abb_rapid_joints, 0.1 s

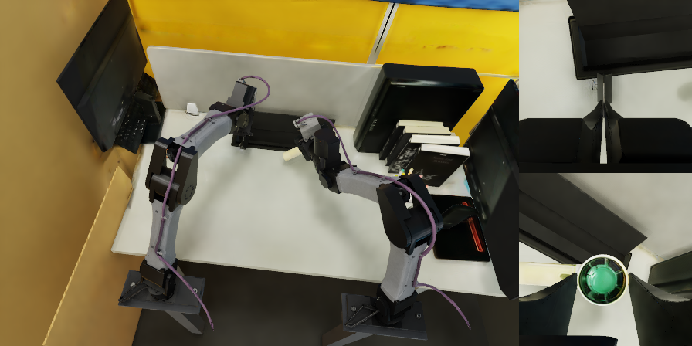R joints 30 111 66 26 19 -22, 498 -97 134, 93 18 -32, 31 -84 45, 59. L joints -20 122 103 -31 -8 -9, 517 148 124, 65 -8 -76, -12 -99 0, 1. Camera -189 46 957, 54 3 -84, 10 -99 3
T_ROB_R: MoveAbsJ [30.2,111.4,66.0,25.9,18.5,-22.0], vmax, fine, tool0;
T_ROB_R: g_MoveTo 58.9;
T_ROB_L: MoveAbsJ [-19.6,121.9,103.3,-31.2,-8.5,-9.5], vmax, fine, tool0;
T_ROB_L: g_MoveTo 1.4;

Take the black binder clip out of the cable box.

T_ROB_R: MoveAbsJ [32.9,105.3,56.7,34.7,17.6,-36.8], vmax, fine, tool0;
T_ROB_R: g_MoveTo 17.9;
T_ROB_L: MoveAbsJ [-20.7,113.1,92.5,-28.8,-5.0,-5.4], vmax, fine, tool0;
T_ROB_L: g_MoveTo 0.0;
